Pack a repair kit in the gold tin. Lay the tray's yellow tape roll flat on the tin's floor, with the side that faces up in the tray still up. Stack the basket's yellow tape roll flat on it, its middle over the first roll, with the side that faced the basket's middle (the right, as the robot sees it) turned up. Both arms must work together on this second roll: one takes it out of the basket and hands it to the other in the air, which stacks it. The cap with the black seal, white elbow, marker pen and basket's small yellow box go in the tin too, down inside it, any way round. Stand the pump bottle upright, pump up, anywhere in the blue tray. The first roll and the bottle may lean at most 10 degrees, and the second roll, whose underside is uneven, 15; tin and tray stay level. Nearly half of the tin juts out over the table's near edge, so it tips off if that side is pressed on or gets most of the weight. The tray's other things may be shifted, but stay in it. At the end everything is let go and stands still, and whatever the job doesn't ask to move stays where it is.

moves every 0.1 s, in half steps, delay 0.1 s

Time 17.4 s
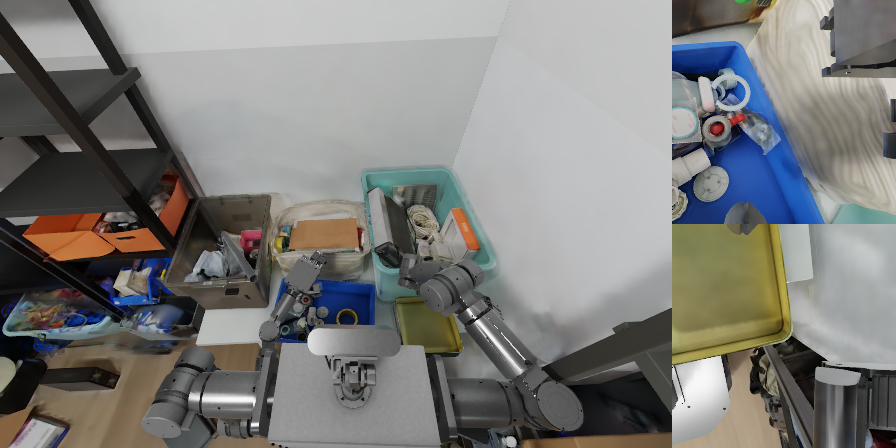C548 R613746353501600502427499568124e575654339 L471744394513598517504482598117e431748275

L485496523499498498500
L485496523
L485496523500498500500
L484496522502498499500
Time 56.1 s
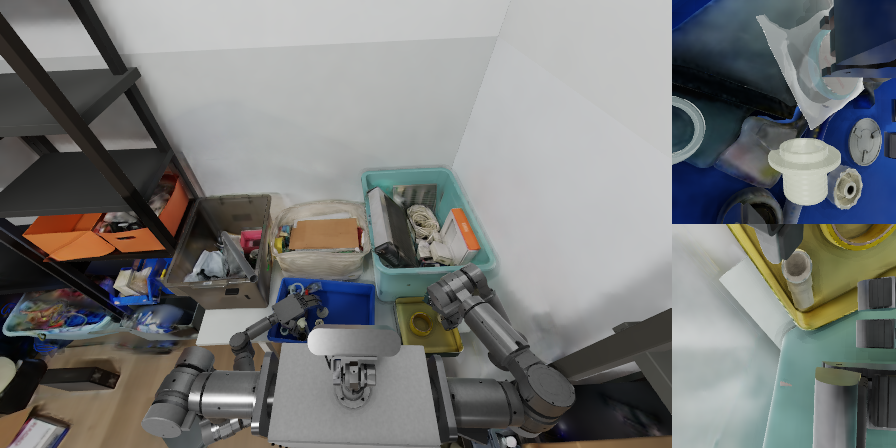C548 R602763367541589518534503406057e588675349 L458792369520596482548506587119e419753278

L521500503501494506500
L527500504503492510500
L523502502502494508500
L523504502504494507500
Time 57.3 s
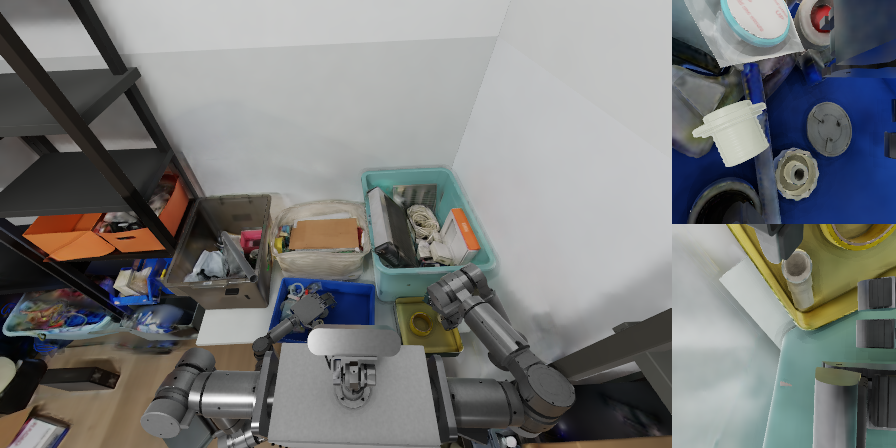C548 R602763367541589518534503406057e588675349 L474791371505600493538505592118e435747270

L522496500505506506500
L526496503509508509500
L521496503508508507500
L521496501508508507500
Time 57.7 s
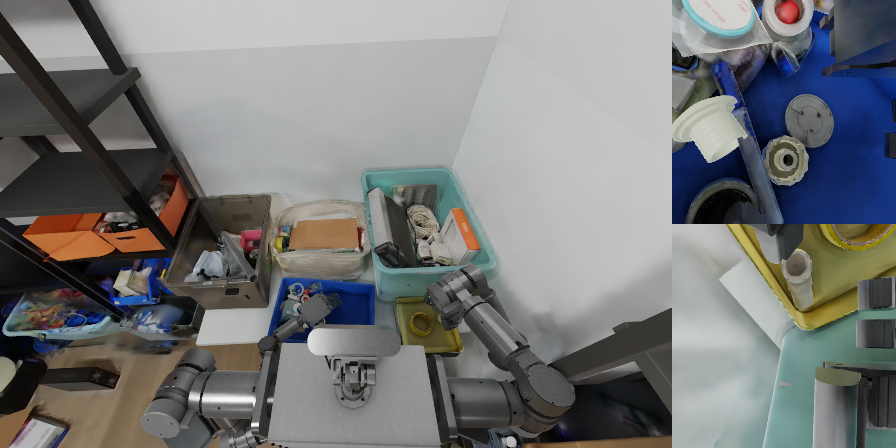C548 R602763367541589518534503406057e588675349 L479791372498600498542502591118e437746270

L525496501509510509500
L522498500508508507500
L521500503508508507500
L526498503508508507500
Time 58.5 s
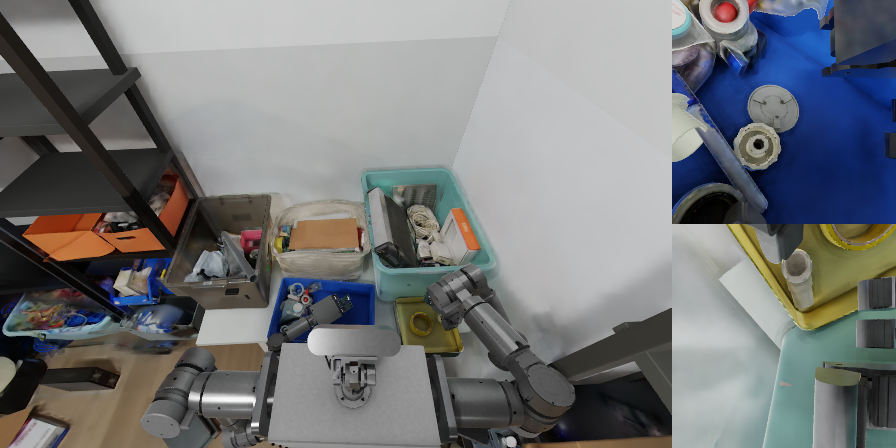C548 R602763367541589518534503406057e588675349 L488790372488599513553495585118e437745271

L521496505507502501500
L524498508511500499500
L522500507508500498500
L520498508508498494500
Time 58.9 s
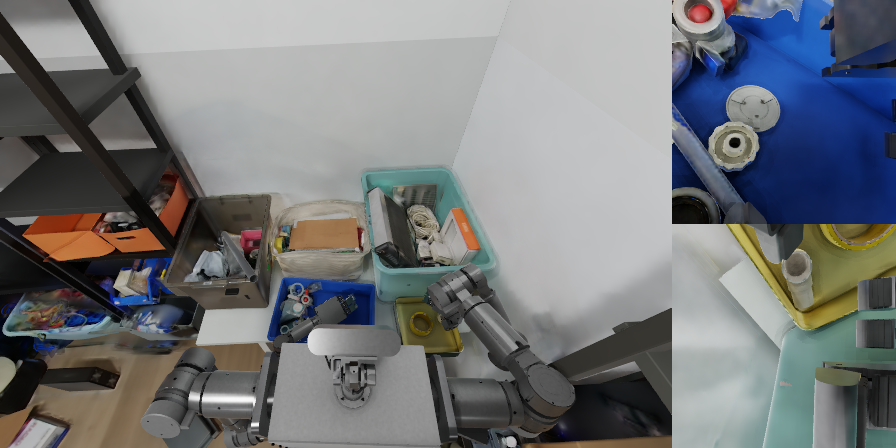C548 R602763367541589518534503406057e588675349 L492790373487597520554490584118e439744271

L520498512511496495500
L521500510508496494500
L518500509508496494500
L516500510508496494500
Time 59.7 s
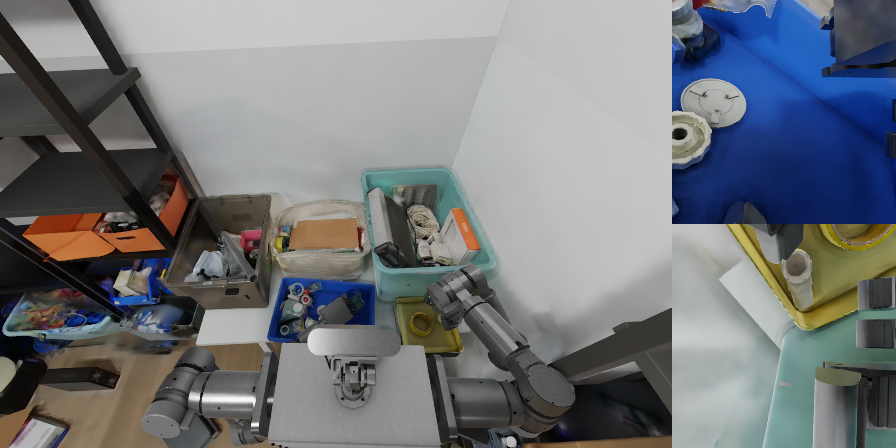C548 R602763367541589518534503406057e588675349 L499790377493595531549476584118e443742273

L510498506505498497500
L511498504505498497500
L509498504504498496500
L508498503
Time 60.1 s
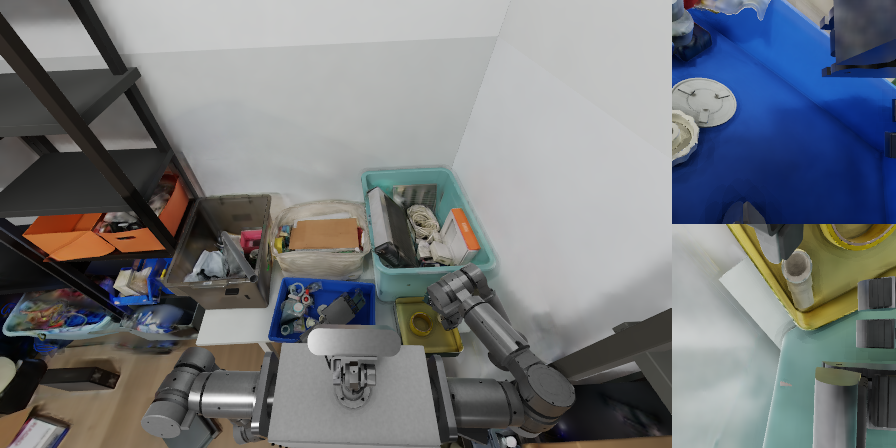C548 R602763367541589518534503406057e588675349 L502789379495593536547471583118e444741274

L505498502502498499500e492504502
L506500504504498498500e490506503
L504504504
L504504504501500497500
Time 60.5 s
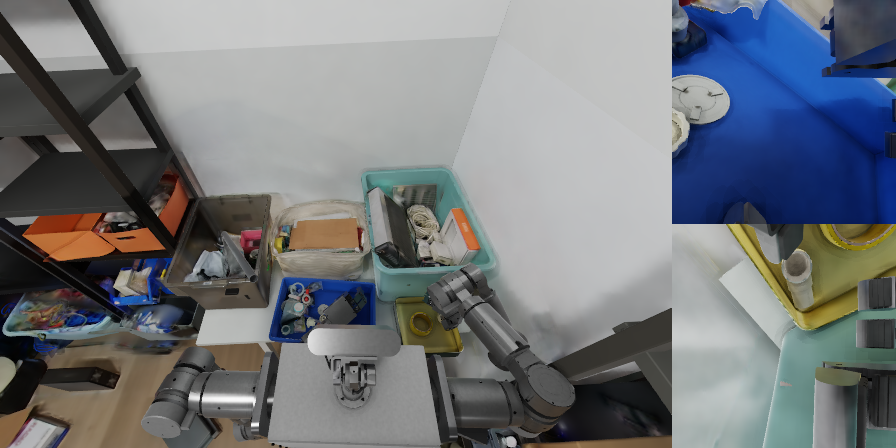C548 R602763367541589518534503406057e588675349 L504789379496593538546468583118e444742275

L504502504504498498500
L504500503
L504500500
L504500503502500499500
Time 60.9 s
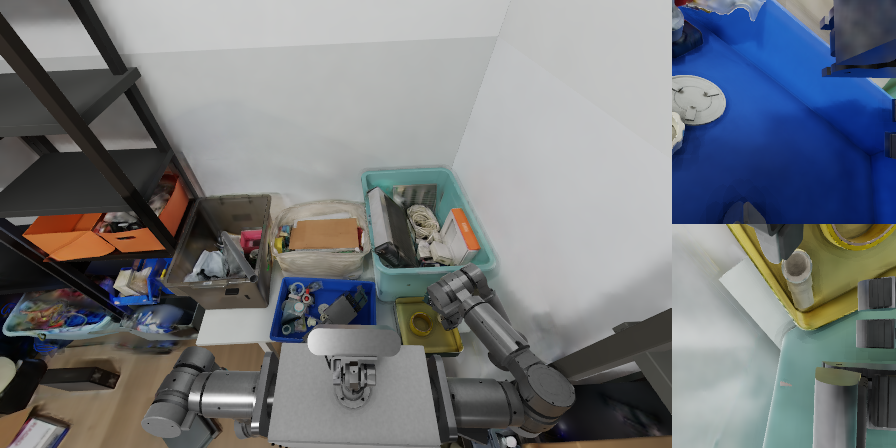C548 R602763367541589518534503406057e588675349 L504788381496592540545466582118e445741277

L504500503
L504498503501498497500
L503498501
L504500500502500499500e490506503
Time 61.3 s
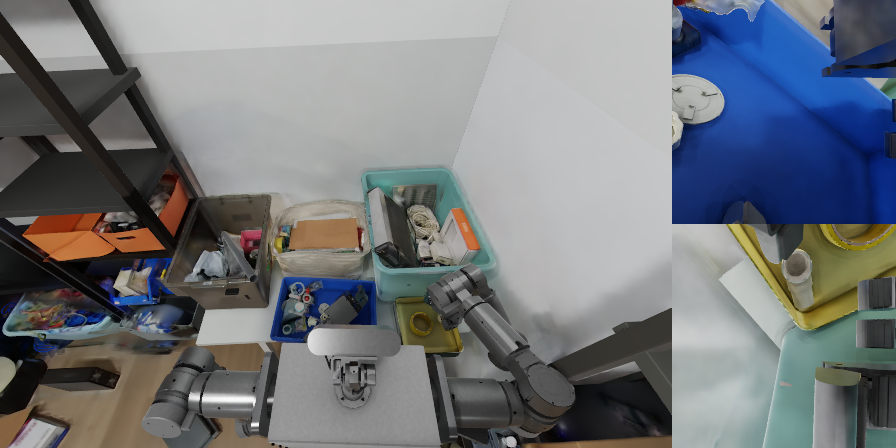C548 R602763367541589518534503406057e588675349 L505788381497591541544464582118e445741277

L505500502e488506504
L504500503502500499500
L503498501504498498500
hold
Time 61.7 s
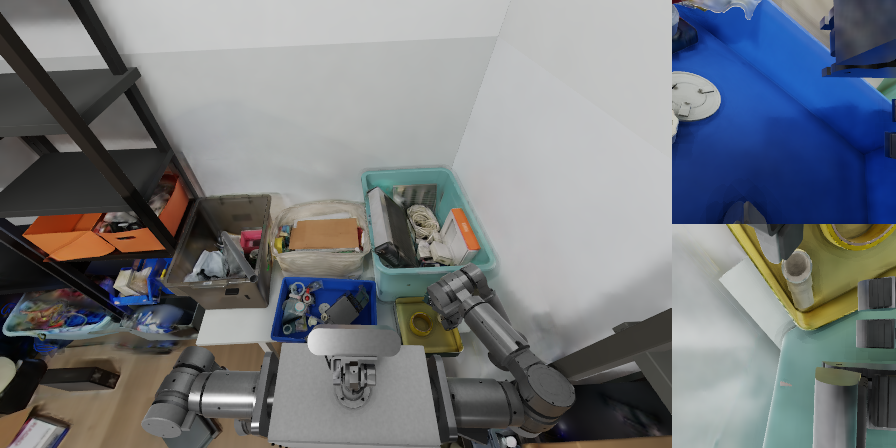C548 R602763367541589518534503406057e588675349 L506788381497590543544463582118e444742278

hold
hold
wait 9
L496482500
L490464498
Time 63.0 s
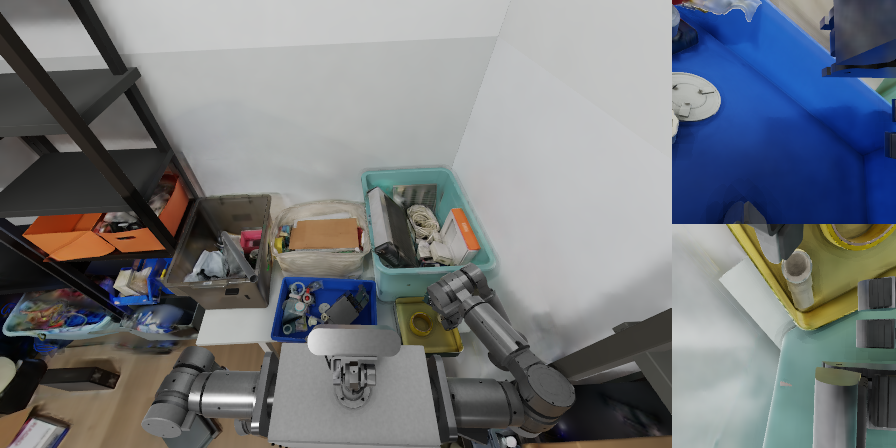C548 R602763367541589518534503406058e588675349 L506787381497590543543462582118e444742277

L478456491491502500500
L465458484481502498500
L465476484485500501500
L473490487487502500500
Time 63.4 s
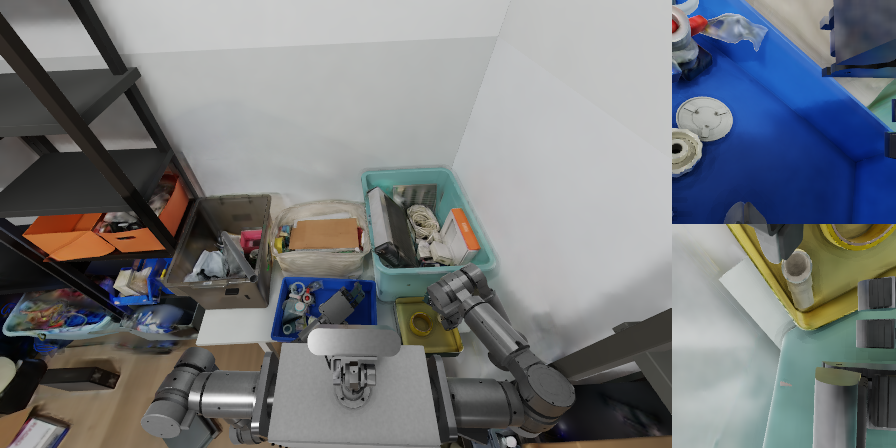C548 R602763367541589518534503406058e588675349 L502779380499593536543468584118e442742271

L478496487486502498500
L477496489487500502500
L485498492492500502500
L487500493494502501500
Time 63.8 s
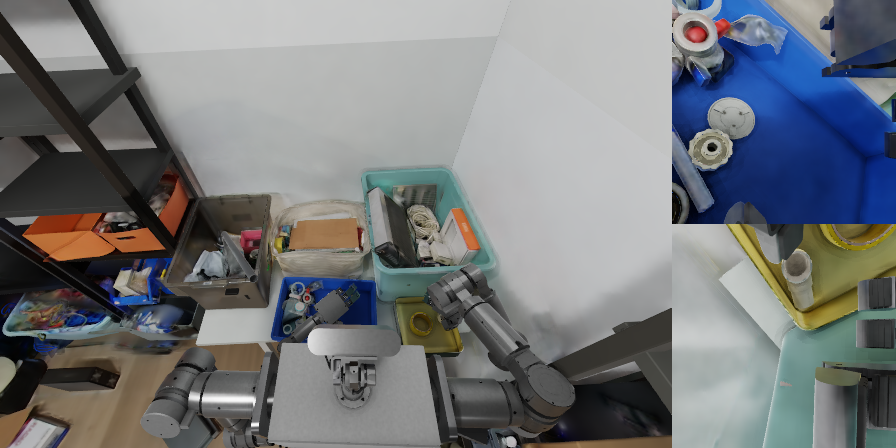C548 R602763367541589518534503406058e588675349 L496778377500597525543477587118e437744268

L487498491490502498500
L486496494491502500500
L486498494493500499500
L487498493493500499500
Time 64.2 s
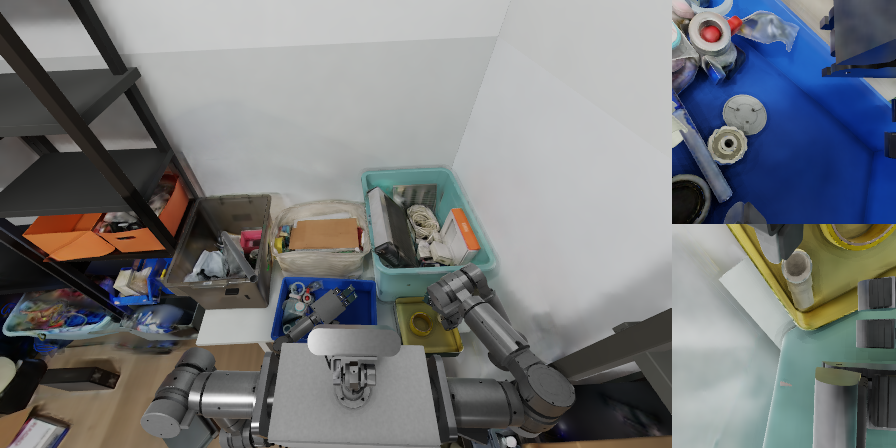C548 R602763367541589518534503406058e588675349 L494778375501598519544483588118e435745268

L490498494493502499500
L491500496496502500500
L492500497
L494498496496500500500
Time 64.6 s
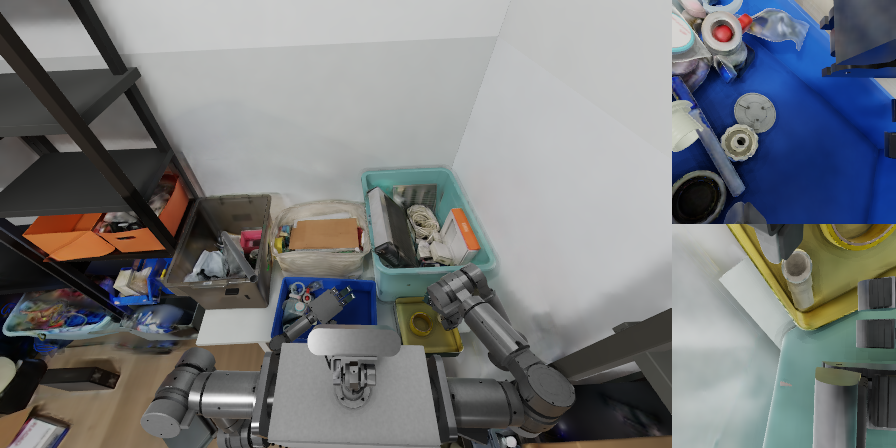C548 R602763367541589518534503406058e588675349 L491777374502599514544487589118e434746268

L493498495
L494498496496500502500
L494498496496500500500
L494500496496502500500
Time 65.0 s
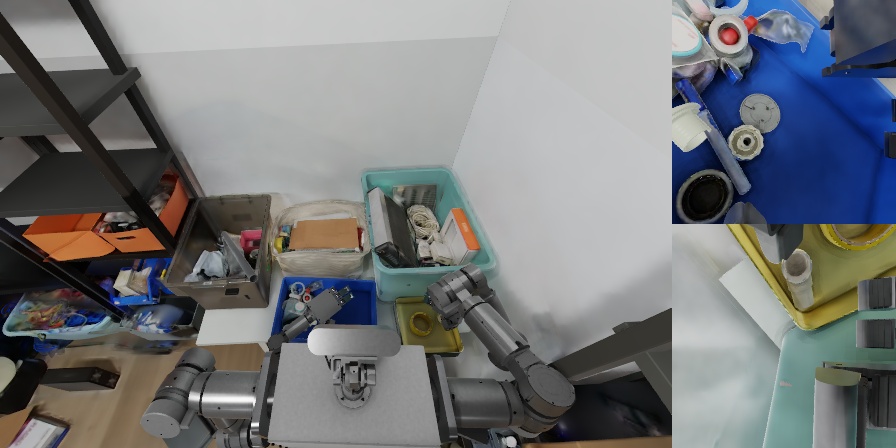C548 R602763367541589518534503406058e588675349 L490777373502599511544489589118e433746268

L496500496
L496500497
L496498497497500499500
L496498497
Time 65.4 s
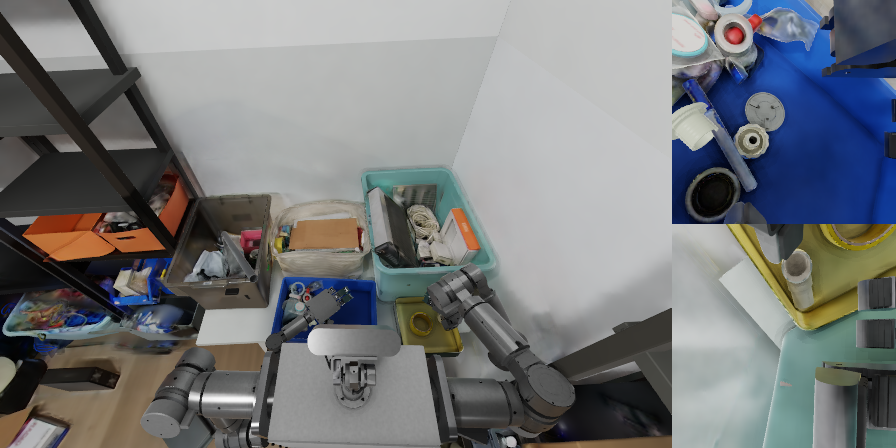C548 R602763367541589518534503406058e588675349 L489777373502600509544491589118e432747268

L495500498497500499500
L496500497
L496500497498500501500
L496500497496502500500
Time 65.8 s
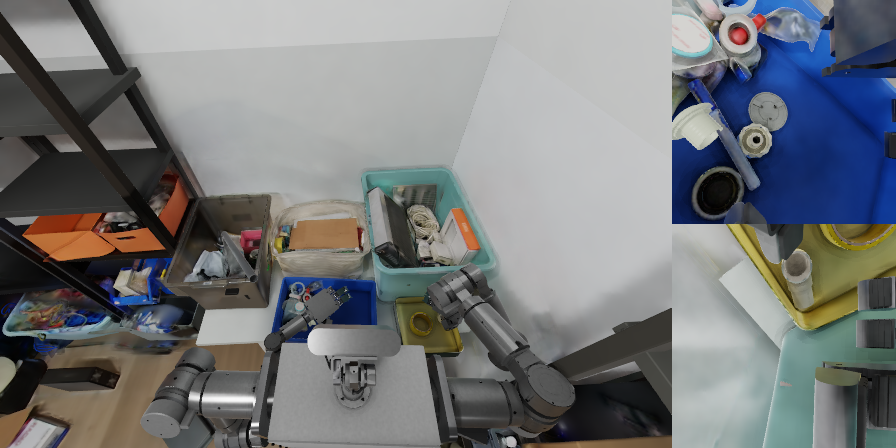C548 R602763367541589518534503406058e588675349 L488776372502600507544493589118e432747268

L495500498
L496500497
L496498497498500501500
hold
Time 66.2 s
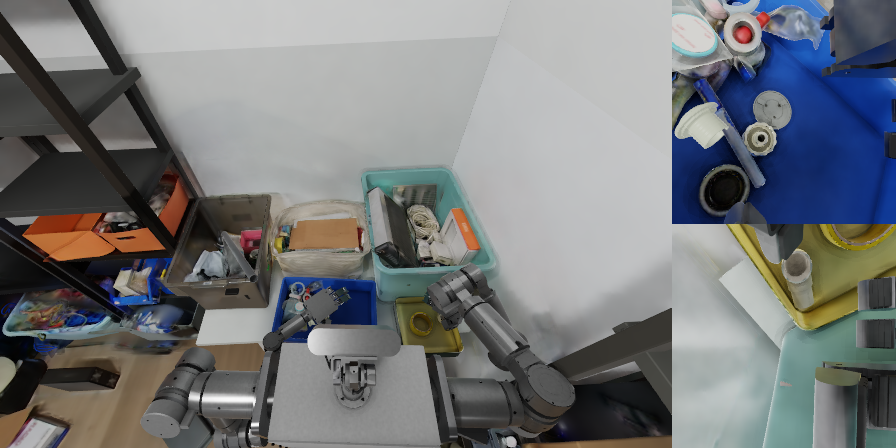C548 R602763367541589518534503406058e588675349 L487776372502600505545495589118e431747268

hold
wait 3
L500502500
L498504501
L497504499500498500500
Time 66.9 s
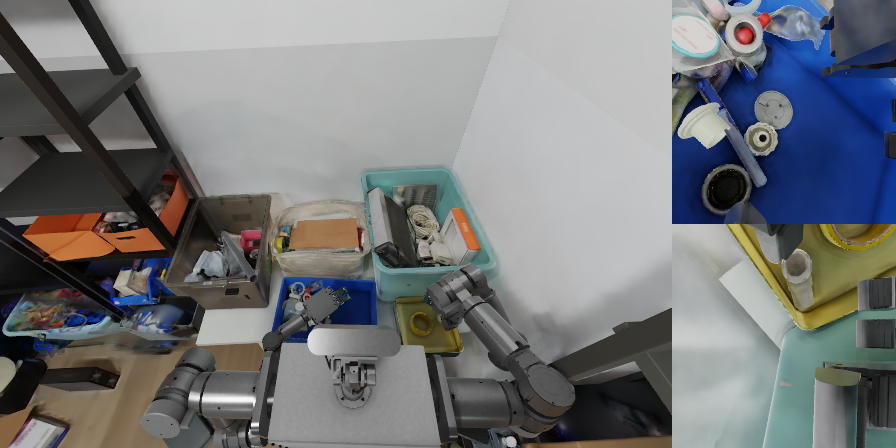C548 R602763367541589518534503406058e588675349 L487777372502600504545495589118e431747268

L497504499
L497504499
L497504499502498499500
L497504499
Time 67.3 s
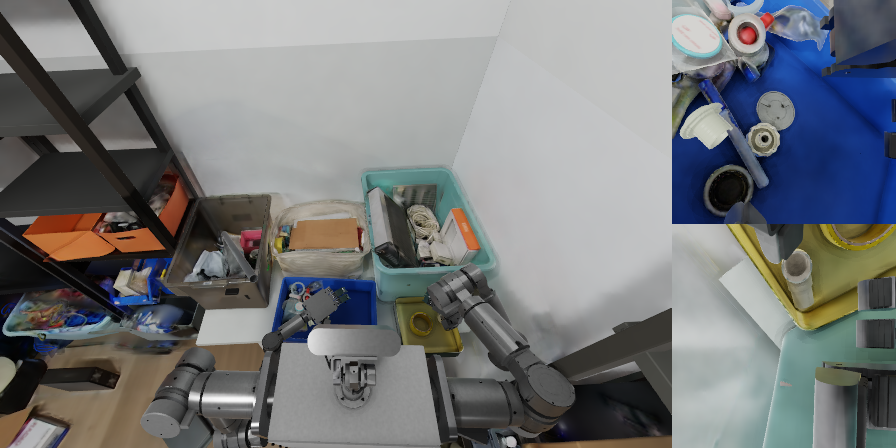C548 R602763367541589518534503406058e588675349 L486777372502600505544495590118e431747268

L499504498
L497504499500498500495
L497504499500498500495
L497504499
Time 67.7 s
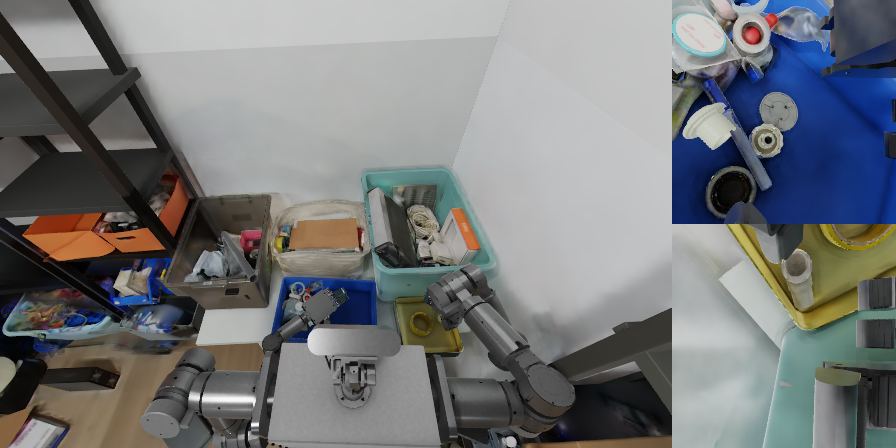C548 R602763367541589518534503406058e588675349 L485778371502600505543494590116e431747267

L497504499
L497504499502498499500
L497504499
L497504499
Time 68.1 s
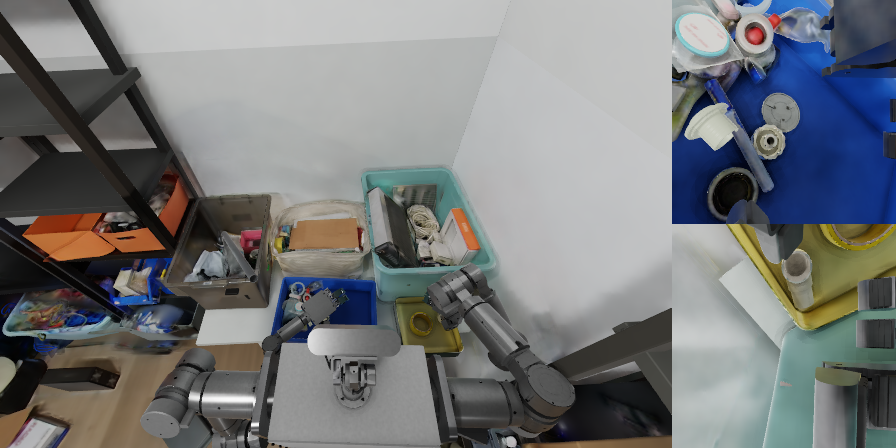C548 R602763367541589518534503406058e588675349 L485778371502600506542493590114e431747266

L498504501
L497504499500498500495
L497504499500496500495
L497504499
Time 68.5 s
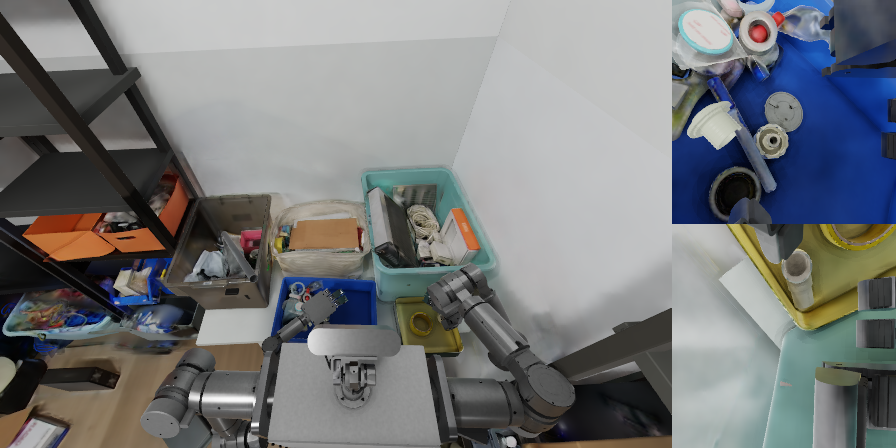C548 R602763367541589518534503406058e588675349 L484780371502600506541494591109e431747265

L497504499
L497504499
L497504499502498499500
L497504499
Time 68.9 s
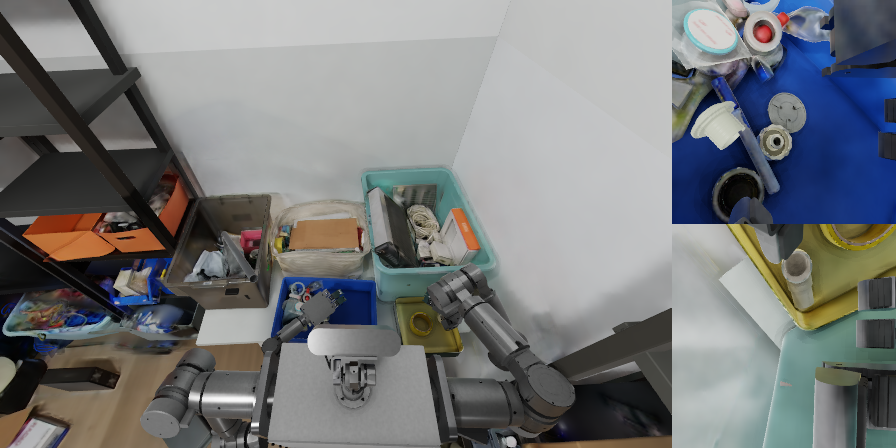C548 R602763367541589518534503406058e588675349 L483780371502600507540493591108e431747265

L499504498
L499504498
L497504499501498502500
L497504499
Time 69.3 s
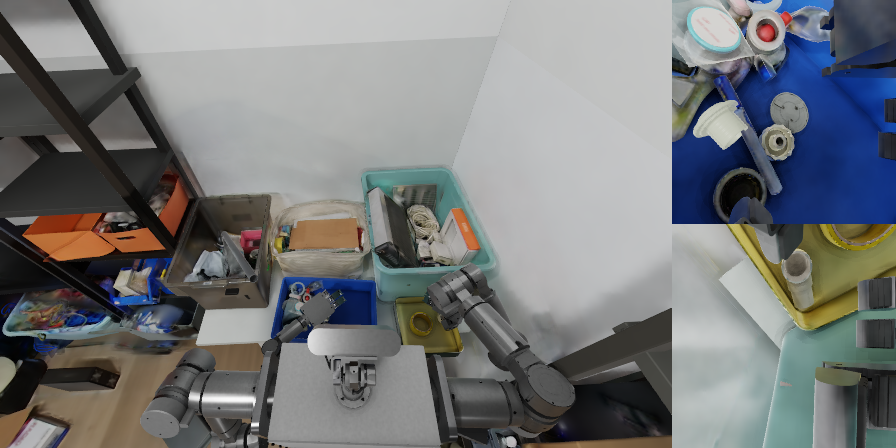C548 R602763367541589518534503406058e588675349 L483781371502600507540493591108e431746264

L497504499
L498504501502498499500
L497504499
L497504499
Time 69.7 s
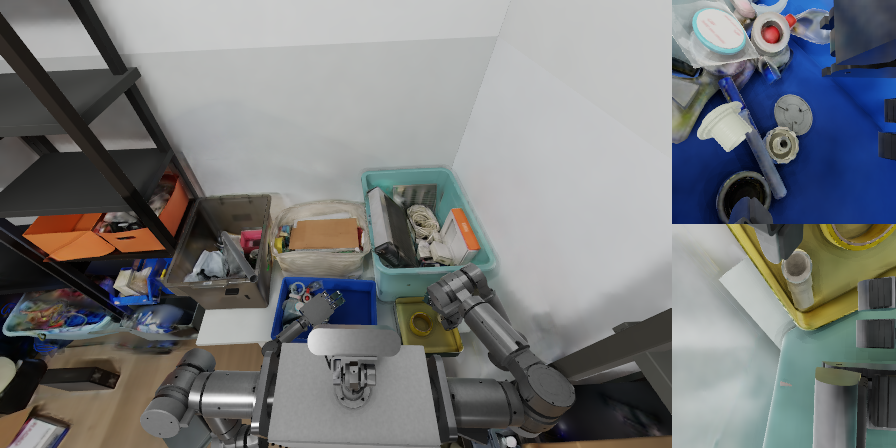C548 R602763367541589518534503406058e588675349 L482782371501600508539492592108e431746263

L497504499
L497504499500498500492
L497504499500498500492
L497504499
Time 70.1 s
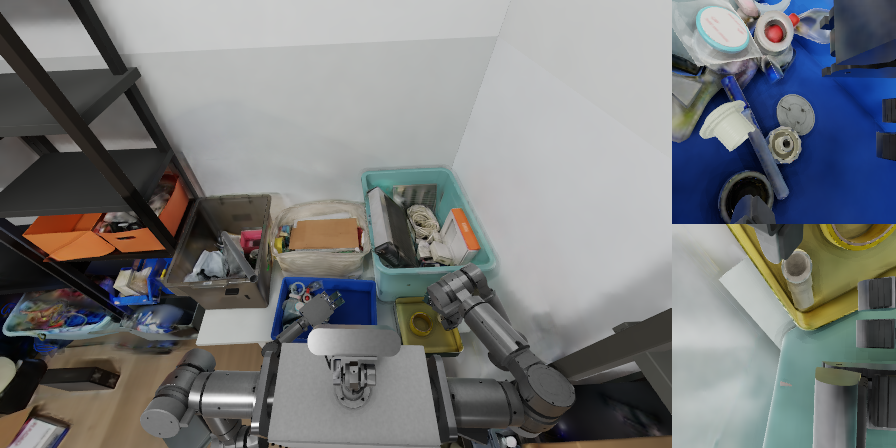C548 R602763367541589518534503406058e588675349 L482782371501600509538492592104e431746263

L497504499502498499500
L497504499
L499504498
L497506499
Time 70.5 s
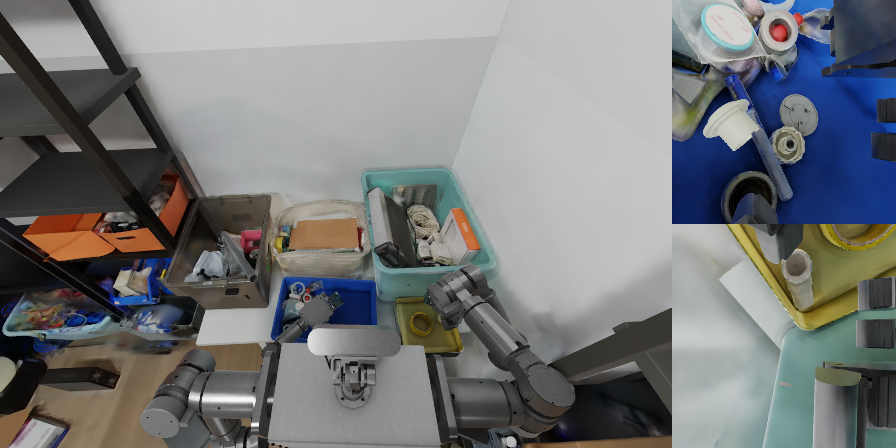C548 R602763367541589518534503406058e588675349 L481783370502600509537491593098e432746262

L497504499500498500500
L497504499
L497504499
L498504501502498499500
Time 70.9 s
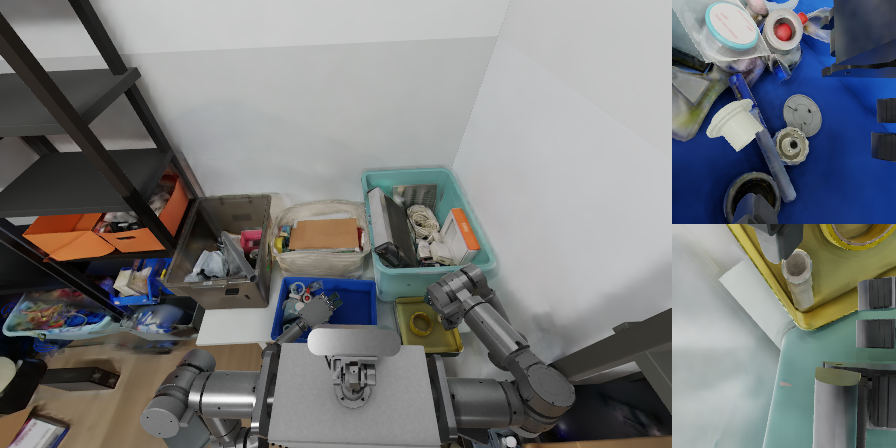C548 R602763367541589518534503406058e588675349 L481784370502600509536491593098e432745262

L498504501
L497504499
L497504499
L497504499500498500500
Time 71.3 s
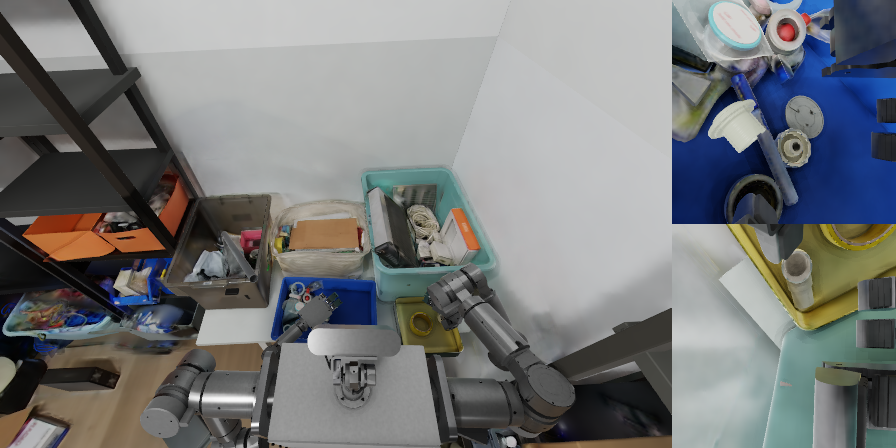C548 R602763367541589518534503406058e588675349 L480785371502599510535490593098e432745261

L497504499
L499506498500498500495
L500506500500498500495
L500504500
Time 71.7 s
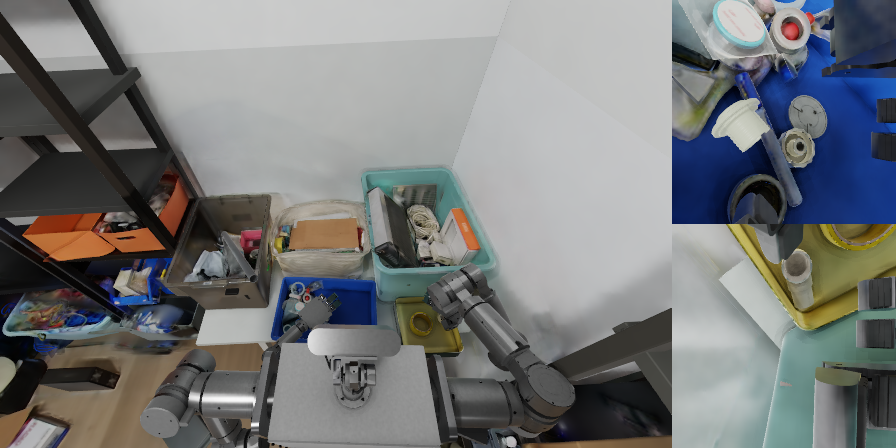C548 R602763367541589518534503406058e588675349 L480786370501599510534490593098e432745261

L498504501
L497506499
L499504498
hold
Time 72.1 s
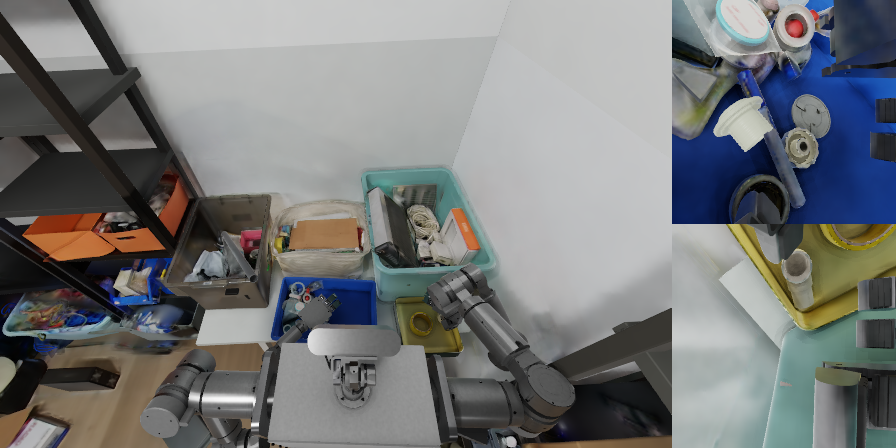C548 R602763367541589518534503406058e588675349 L479787370502599510533490594094e432745261

L500504500
L500506500
L500504500
L500504500
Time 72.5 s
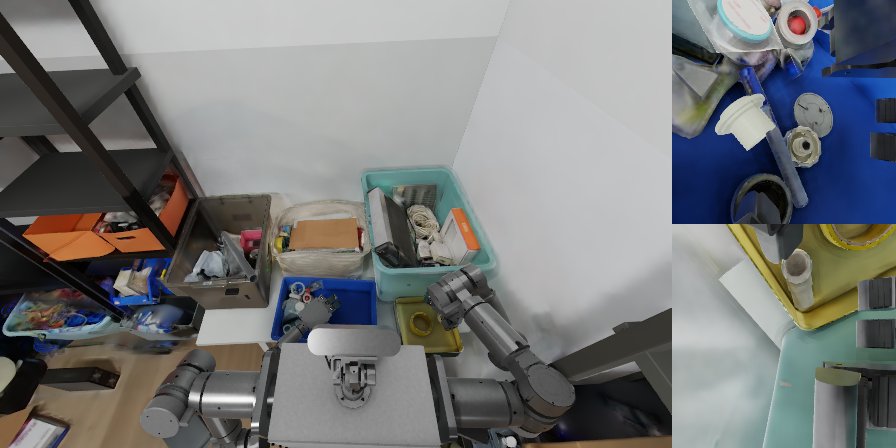C548 R602763367541589518534503406058e588675349 L479788370502600510533490594094e432745261

L500504500
L500504500
L500506500
L500506500
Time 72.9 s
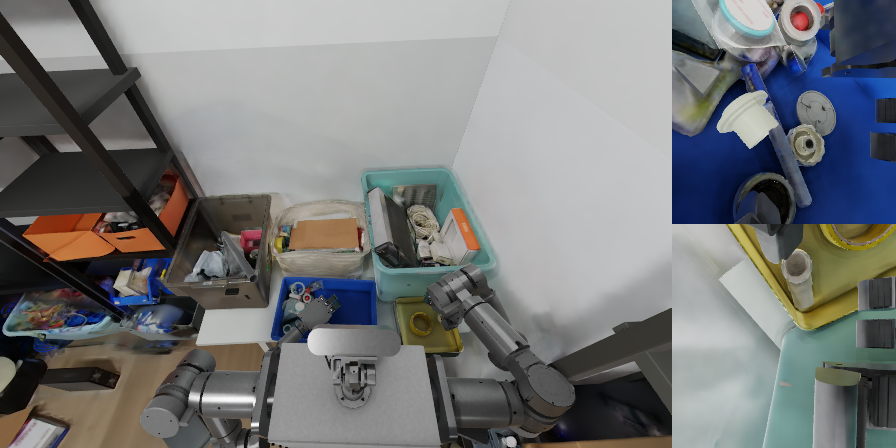C548 R602763367541589518534503406058e588675349 L479789370501600510534490594094e432745261

L500504500
L500504500
L500504500
L500500500
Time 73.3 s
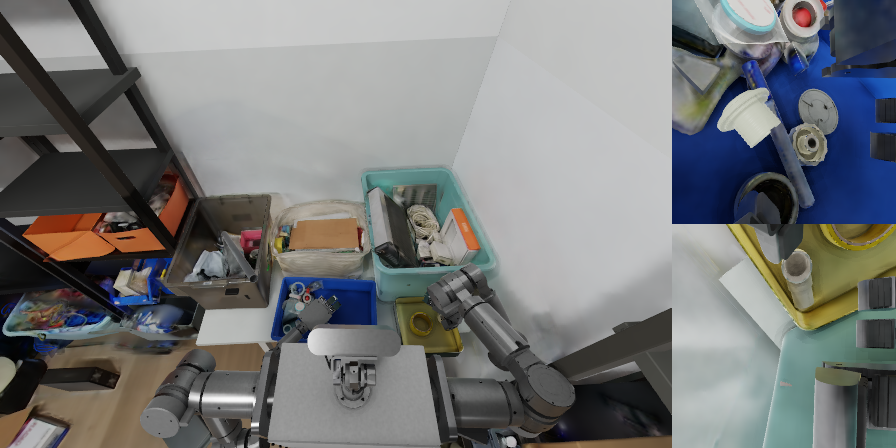C548 R602763367541589518534503406058e588675349 L479790370502600510534490594094e433745261

L500500500
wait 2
L503500510
L506502521
L508502525
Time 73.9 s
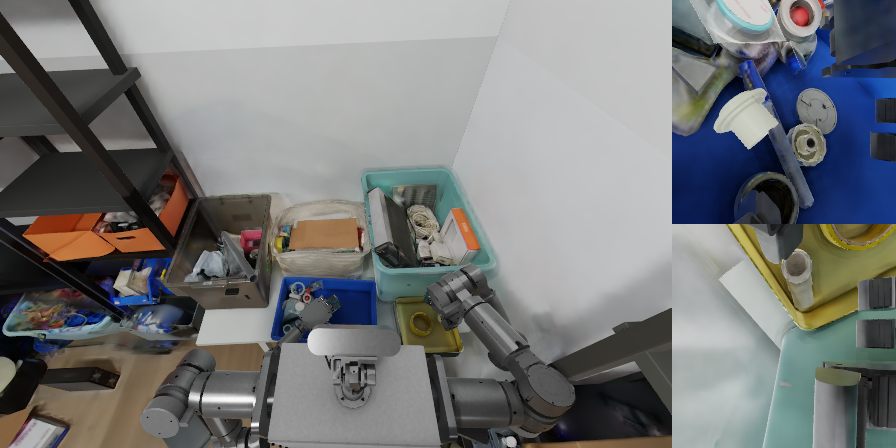C548 R602763367541589518534503406058e588675349 L480790371502600510534490594094e433745262

L509500522
L505500513
L504500512
L507500514
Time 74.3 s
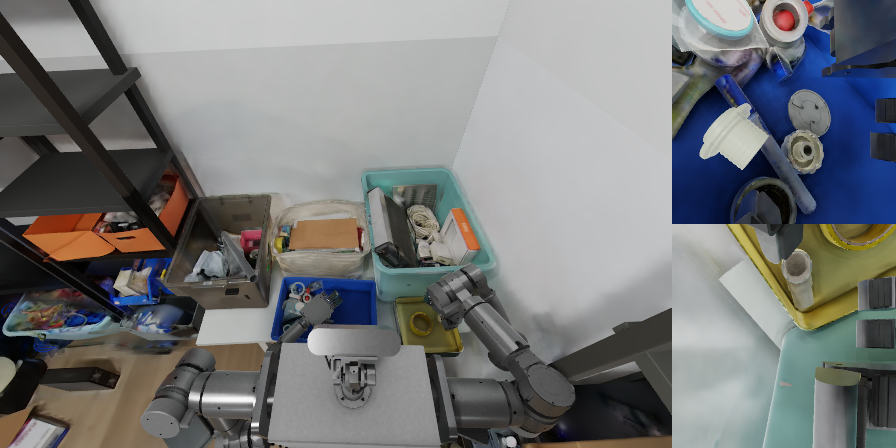C548 R602763367541589518534503406058e588675349 L481790375502599510534490594094e434746266

L507500514
L506500512
L508502512
L509502509
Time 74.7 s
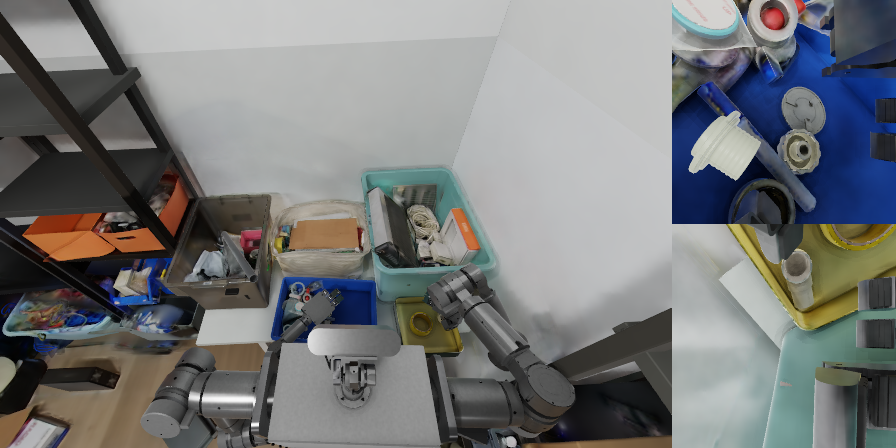C548 R602763367541589518534503406058e588675349 L483790378502599510534490594094e435746269

L508500507
L507500505
L509502504
L509502504
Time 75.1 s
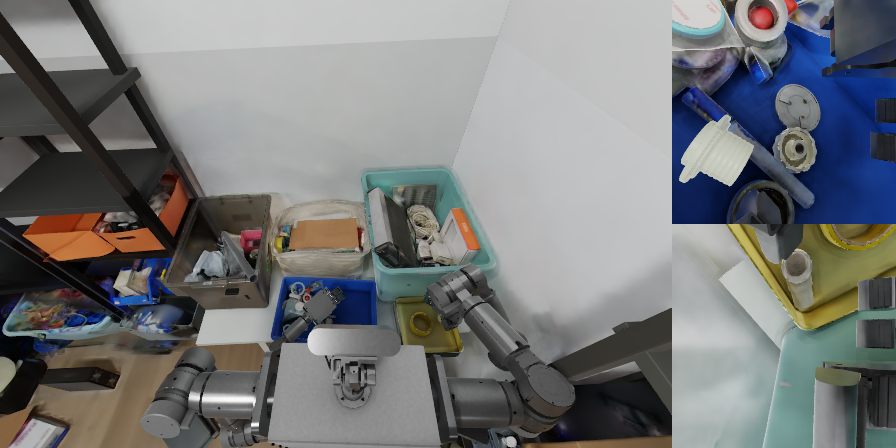C548 R602763367541589518534503406058e588675349 L484790380502599510533490594094e436746271

L506500504
L506500504
L506502504
L505500502
